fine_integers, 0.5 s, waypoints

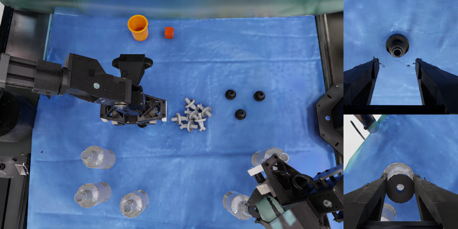R -208 -132 201, -29 47 -83, 85 52 -1, 26. L 0 115 56, 0 1 -100, 1 -100 -1, 37. Camera -142 5 680, 24 4 -97, 1 -100 -4
-20789,-13227,20057,-12739,-22688,-3768,2560,-4,11463,5650,-31350,-120,-63,3708

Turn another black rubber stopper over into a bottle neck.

-21071,-13391,19672,-12646,-22833,-3711,0,-3,11440,5763,-31411,-131,-67,3780
